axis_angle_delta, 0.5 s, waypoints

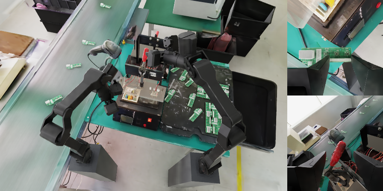R 381 6 394, 54 75 -38, 62 -66 -42, 50. L 248 201 147, 2 -9 -100, -86 -50 3, 36. Camera -142 12 942, 50 2 -87, 8 -100 2

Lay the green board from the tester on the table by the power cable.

right rotation: -0.54 0.82 0.22 0.1; gripper: 4.9
left position: 0.0 3.8 -5.1; rotation: -0.37 0.09 -0.92 18.9; gripper: 2.9
